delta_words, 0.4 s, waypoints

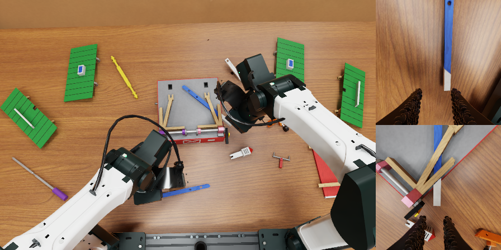R 134 677 273, -20 97 16, 66 1 76, 18. L -102 716 82, 7 100 -4, 19 -5 -98, 33. Camera 789, 0 94 35, 100 0 0

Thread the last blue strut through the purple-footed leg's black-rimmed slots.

R tipaway 0 close 1 L left 21 down 14 near 21 tipaway 1 ccw 2 tipleft 5 open 1
